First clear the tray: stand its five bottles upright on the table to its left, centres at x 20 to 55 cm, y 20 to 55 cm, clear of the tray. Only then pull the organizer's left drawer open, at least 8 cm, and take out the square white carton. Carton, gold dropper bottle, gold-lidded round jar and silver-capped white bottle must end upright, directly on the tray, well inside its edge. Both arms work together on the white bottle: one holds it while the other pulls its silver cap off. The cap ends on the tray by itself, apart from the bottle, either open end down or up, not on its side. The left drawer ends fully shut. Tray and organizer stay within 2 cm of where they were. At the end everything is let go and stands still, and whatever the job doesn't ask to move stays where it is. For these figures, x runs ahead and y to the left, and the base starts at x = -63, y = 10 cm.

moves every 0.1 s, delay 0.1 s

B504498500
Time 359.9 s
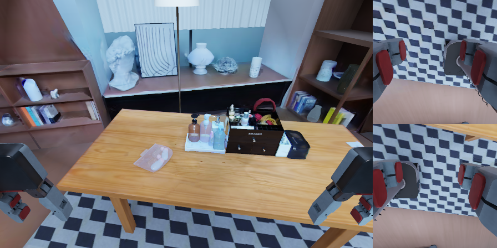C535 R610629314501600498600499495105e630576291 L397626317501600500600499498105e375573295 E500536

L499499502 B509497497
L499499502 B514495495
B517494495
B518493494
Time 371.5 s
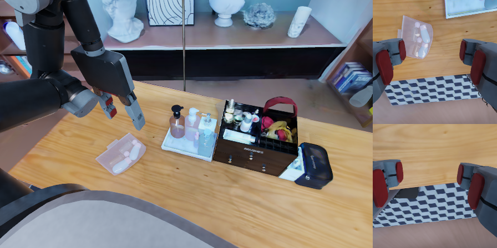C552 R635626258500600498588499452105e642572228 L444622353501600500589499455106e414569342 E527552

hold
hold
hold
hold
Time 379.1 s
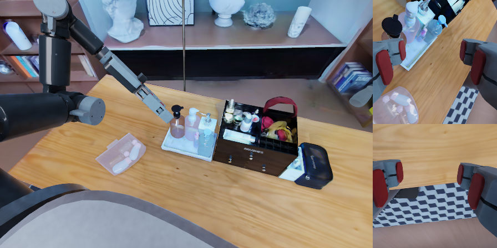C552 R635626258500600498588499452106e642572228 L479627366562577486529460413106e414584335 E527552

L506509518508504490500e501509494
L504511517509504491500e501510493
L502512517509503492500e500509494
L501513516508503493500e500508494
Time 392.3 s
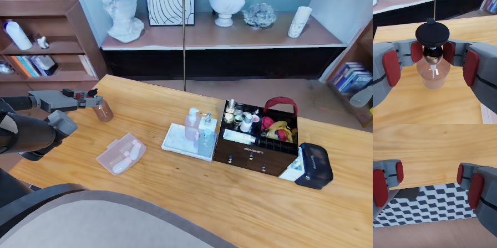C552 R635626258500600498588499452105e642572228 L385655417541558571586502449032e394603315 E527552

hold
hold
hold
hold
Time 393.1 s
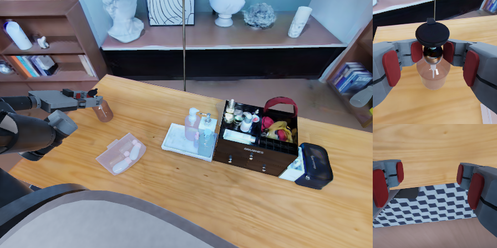C552 R635626258500600498588499452104e642572228 L385655417541558571586502449032e394603315 E527552

hold
hold
hold
hold
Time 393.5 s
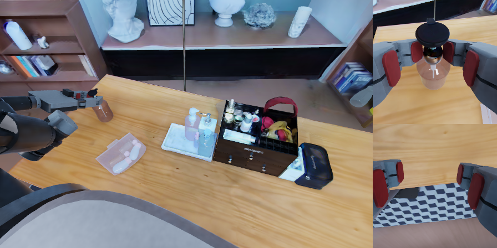C552 R635626258500600498588499452105e642572228 L385655417541558571586502449032e394603315 E527552

hold
hold
hold
hold
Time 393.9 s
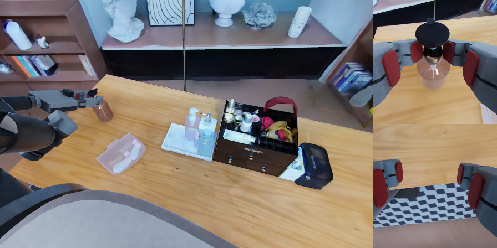C552 R635626258500600498588499452105e642572228 L385655417541558571586502449032e394603315 E527552

hold
hold
hold
L501504500
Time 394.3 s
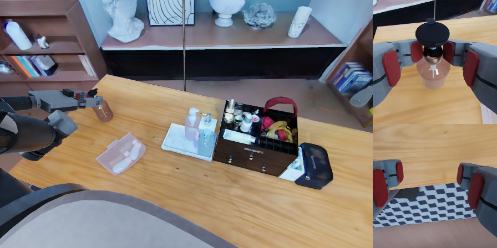C552 R635626258500600498588499452104e642572228 L385655417541558571586502449032e394604315 E527552

L501507500
L501508501
L501508501
L501506500
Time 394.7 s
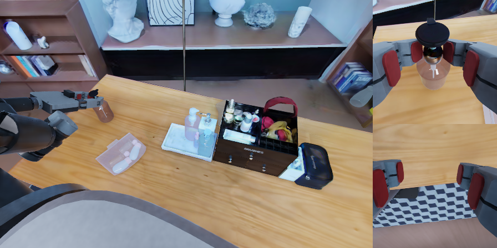C552 R635626258500600498588499452105e642572228 L385657417541558571586502449032e394604314 E527552

L501504500
L501504500
L501504500
L501502500501500499540
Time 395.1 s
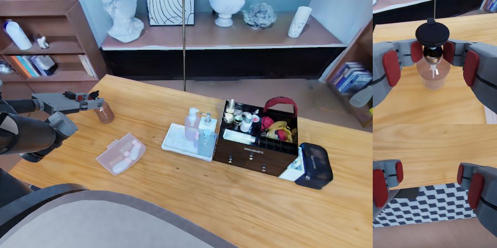C552 R635626258500600498588499452105e642572228 L385659417541558571586502449032e394604314 E527552

L500500500501500499540
L499499499500500500516
L500499499500500500505
L498492495
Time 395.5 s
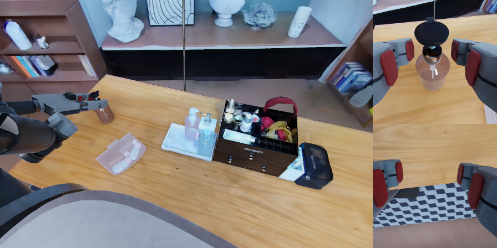C552 R635626258500600498588499452105e642572228 L385659417541557571586502449074e394604313 E527552

L495485490
L493483490
L493483490
L491471487500500501531
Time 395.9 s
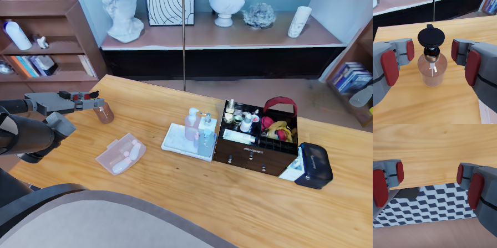C552 R635626258500600498588499452104e642572228 L383653413541557571586502448076e393604313 E527552

L490459483500500501532
L489455483500500500509
L489455484
L492474492
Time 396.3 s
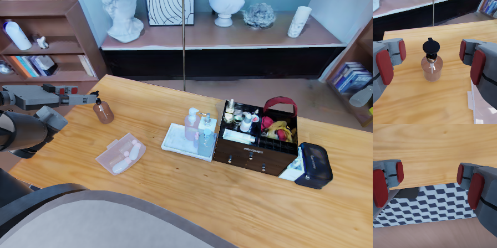C552 R635626258500600498588499452105e642572228 L379637405542558570586502448106e389601315 E527552

L497494499
hold
hold
hold
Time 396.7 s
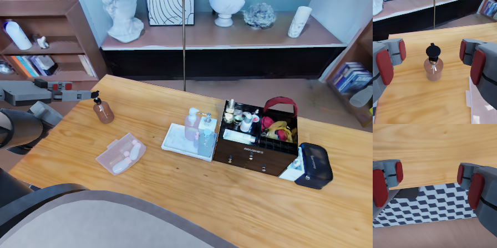C552 R635626258500600498588499452105e642572228 L377632404541557571586502449106e387598316 E527552

hold
hold
hold
hold
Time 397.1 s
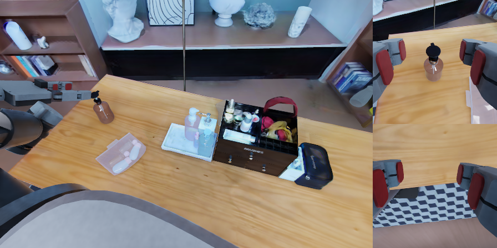C552 R635626258500600498588499452104e642572228 L377632404541557571586502449106e387598316 E527552

hold
hold
hold
hold
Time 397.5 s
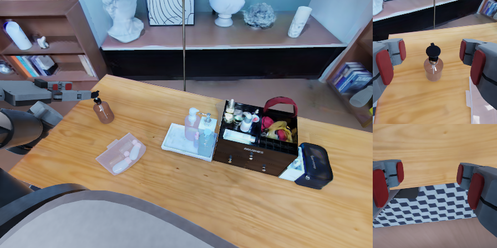C552 R635626258500600498588499452105e642572228 L377632404541557571586502449106e387598316 E527552

hold
hold
hold
hold
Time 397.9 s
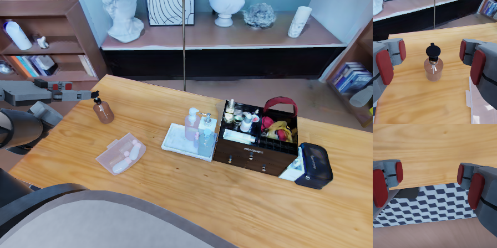C552 R635626258500600498588499452106e642572228 L377632404541557571586502449106e387598316 E527552

hold
hold
hold
hold
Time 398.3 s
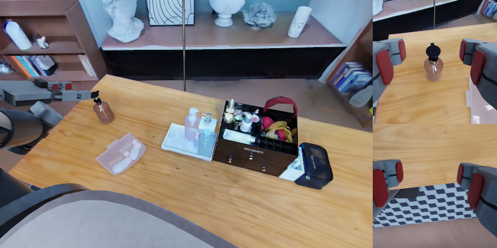C552 R635626258500600498588499452105e642572228 L377632404541557571586502449106e387598316 E527552

hold
L506501502500502500500e502501501
L524505507500507500500e505500503
L548509511500513499500e509500506
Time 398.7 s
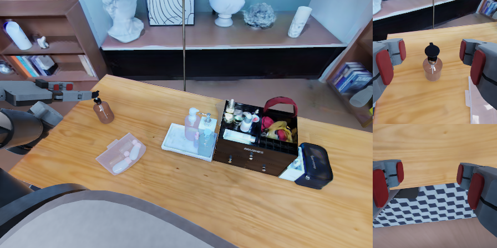C552 R635626258500600498588499452105e642572228 L380633405543557570584502447106e387598317 E527552

L571511512500519498500e513499508
L589512509500524497500e515497511
L602511504500526496500e518496513
L612510496501528497500e521494515
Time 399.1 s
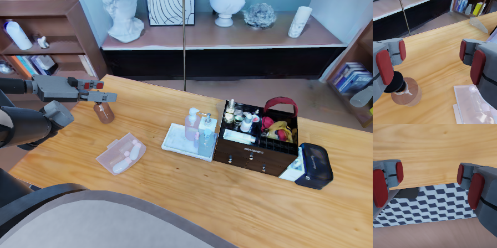C552 R635626258500600498588499452105e642572228 L413638409564555553564499423106e393597321 E527552

L614508485501530497500e523493515
L611506476501529497500e522489516
L600504470502527498500e523490514
L590504464501525499500e522489514
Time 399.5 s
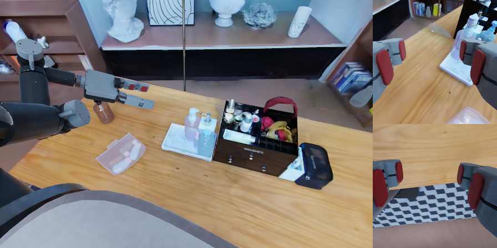C552 R635626258500600498588499452105e642572228 L460641402583551522526499403106e402594327 E527552

L575503464501521499500e521489512
L558503467502518500500e518490509
L540502474501513500500e513492507
L522501485501507500500e508496503
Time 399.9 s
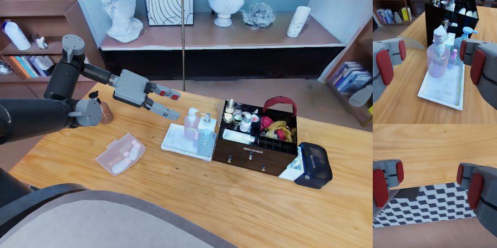C552 R635626258500600498588499452104e642572228 L490642388587550497496501400106e410590331 E527552

L507501495e503500500
hold
hold
hold
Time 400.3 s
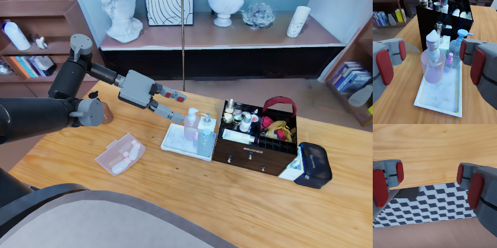C552 R635626258500600498588499452105e642572228 L494642385587550494492502400106e412589332 E527552

hold
hold
hold
hold
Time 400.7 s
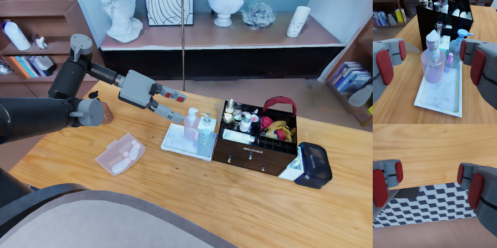C552 R635626258500600498588499452105e642572228 L494642385587550494492502400106e412589332 E527552

hold
hold
hold
hold
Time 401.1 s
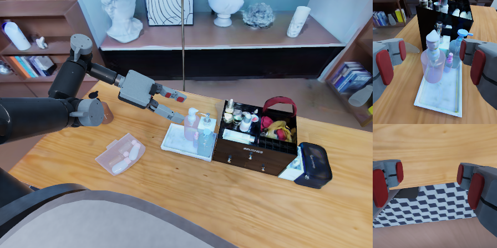C552 R635626258500600498588499452104e642572228 L494642385587550494492502400106e412589332 E527552

hold
hold
hold
hold
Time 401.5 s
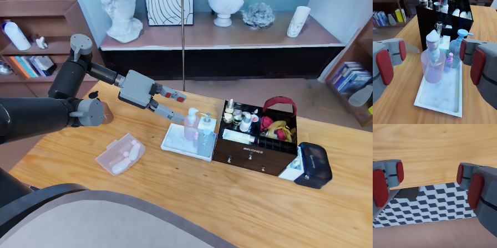C552 R635626258500600498588499452105e642572228 L494642385587550494492502400106e412589332 E527552

hold
hold
L503501499499500500460
L506503499499500500460
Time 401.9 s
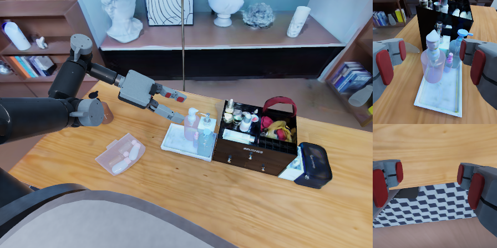C552 R635626258500600498588499452105e642572228 L494642385587550494492502400089e412589332 E527552

L506503499500500500492
L506503499
L506503500500500500506
L506504499
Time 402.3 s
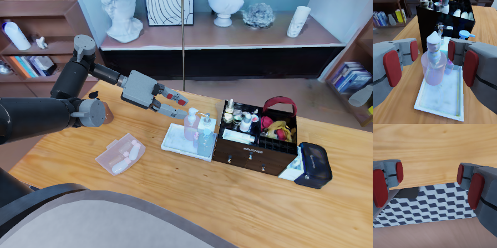C552 R635626258500600498588499452105e642572228 L497643386587550494492502400063e413589332 E527552

L507505499
L508505499
L508505498
L508505499
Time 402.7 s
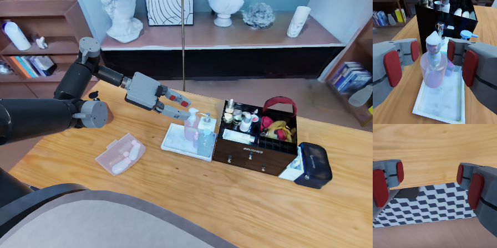C552 R635626258500600498588499452105e642572228 L500645385587550494492502400061e415590332 E527552

L509505499
L509505499
L508505499
L508505499
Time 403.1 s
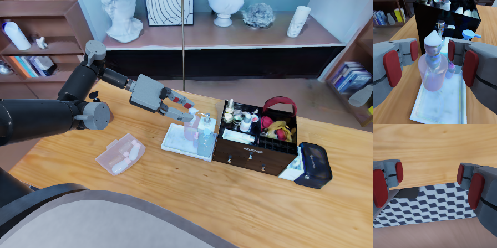C552 R635626258500600498588499452106e642572228 L504648385587550494492502400062e416590332 E527552

L505503499500500500476
L501501499500500500476
L500501500
L501501500
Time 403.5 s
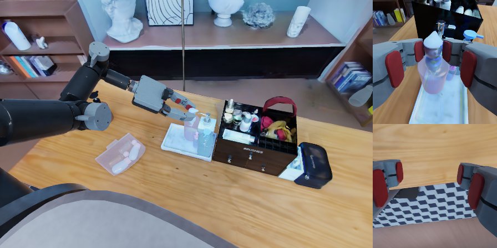C552 R635626258500600498588499452105e642572228 L506648385587550494492502400037e417590331 E527552

L501500500500500500489
L500500500500500500489
L500501500500500500506
hold
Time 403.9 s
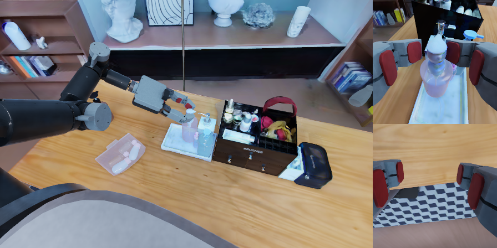C552 R635626258500600498588499452104e642572228 L506649385587550494492502400024e418590331 E527552

L500494500
L501488501
L501481501
L500475500
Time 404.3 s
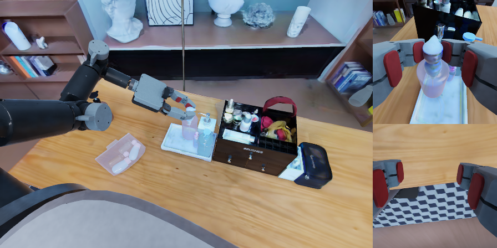C552 R635626258500600498588499452105e642572228 L506646385586550494492502400023e418591331 E527552

L487472502501494500500
L476470503500487500500
L472471503500485500500
L472470503501486500500
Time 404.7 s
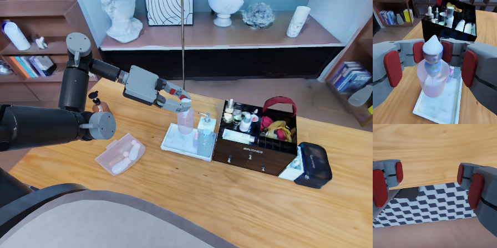C552 R635626258500600498588499452105e642572228 L499632385586550505504502400023e421597325 E527552

L472469503501486500500
L473469503500486500500
L473469503501486500500
L473468504501486500500
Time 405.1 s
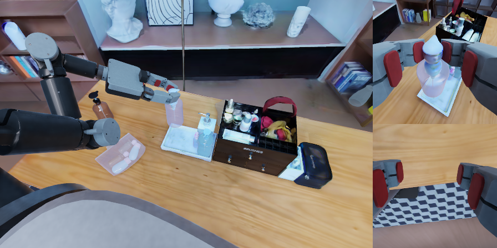C552 R635626258500600498588499452104e642572228 L487619386583551523526502403023e424601320 E527552

L485482503501492500500
L498495501
hold
hold
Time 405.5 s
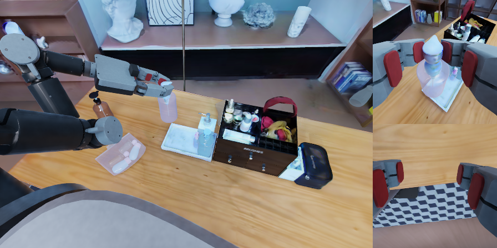C552 R635626258500600498588499452105e642572228 L482612387580550532535503406023e426601320 E527552

hold
hold
hold
hold
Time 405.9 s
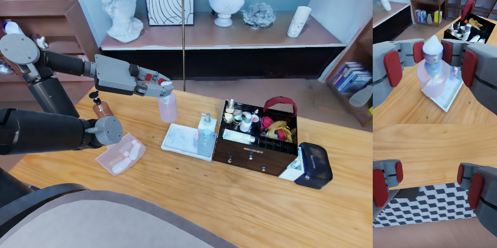C552 R635626258500600498588499452105e642572228 L482612387580550532535503406023e426601320 E527552

hold
hold
hold
hold
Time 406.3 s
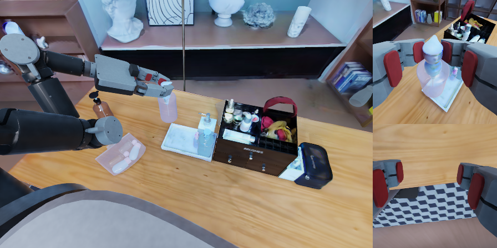C552 R635626258500600498588499452104e642572228 L482612387580550532535503406023e426601320 E527552

hold
hold
hold
hold
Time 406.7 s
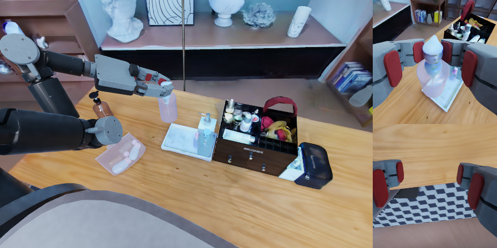C552 R635626258500600498588499452105e642572228 L482612387580550532535503406023e426601320 E527552

hold
hold
hold
hold
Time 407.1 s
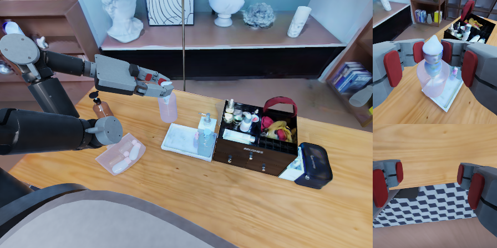C552 R635626258500600498588499452106e642572228 L482612387580550532535503406023e426601320 E527552

hold
hold
hold
hold
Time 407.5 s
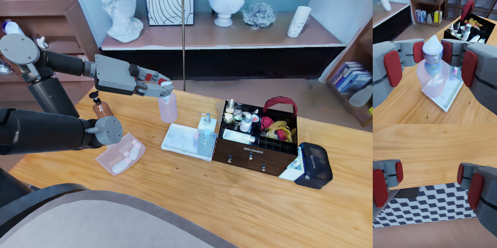C552 R635626258500600498588499452105e642572228 L482612387580550532535503406023e426601320 E527552

hold
L496503502499499499500e497501500
L484512508498496498500e493506496
L467523514498492498500e487511490
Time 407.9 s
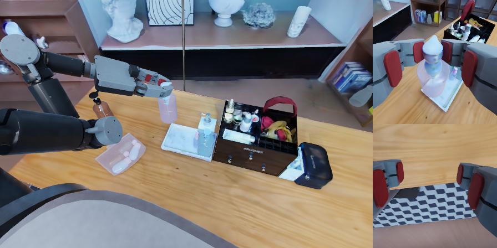C552 R635626258500600498588499452104e642572228 L480614388581550532536501407023e425602319 E527552

L451533517497488498500e483515485
L436539518497485498500e480517482
L424542516498482499500e478517479
L415541513499480500500e477516477
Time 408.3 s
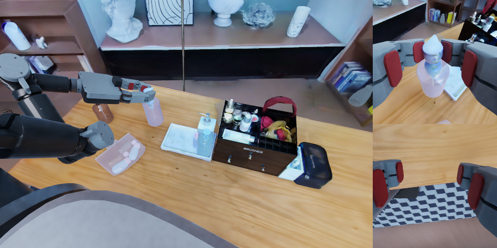C552 R635626258500600498588499452105e642572228 L457628395574549546554497416023e418608313 E527552

L410538508500480501500e477514477
L412532502501482502500e479511479
L421525497501484503500e483508482
L439516496501487503500e488505486
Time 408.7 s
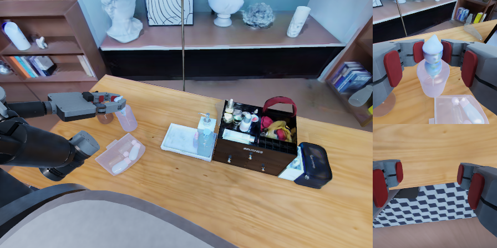C552 R635626258500600498588499452105e642572228 L420643398558549565575499434023e409613304 E527552

L464509497501492502500e493503492
L487504498e497501497
L498501499
hold
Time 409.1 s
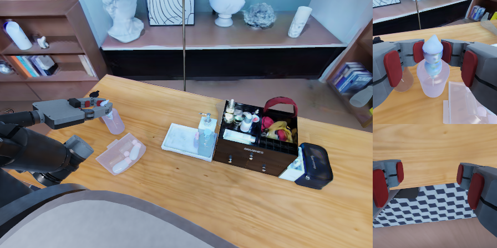C552 R635626258500600498588499452104e642572228 L407647397550550571581502442023e407615300 E527552

hold
hold
hold
hold
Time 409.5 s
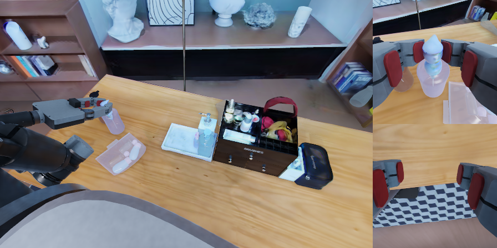C552 R635626258500600498588499452105e642572228 L407647397550550571581502442023e407615300 E527552

hold
hold
hold
hold
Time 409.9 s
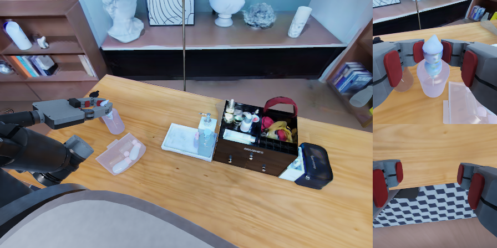C552 R635626258500600498588499452105e642572228 L407647397550550571581502442023e407615300 E527552

hold
hold
hold
L500504501
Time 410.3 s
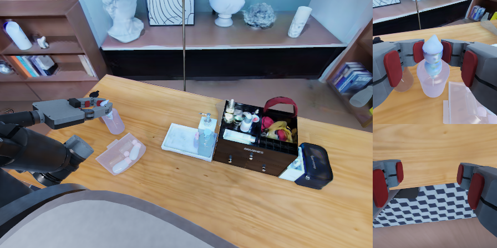C552 R635626258500600498588499452104e642572228 L407647397550550571581502442023e407615300 E527552

L500508501
L500509500500501500500
L500509500
L500507500
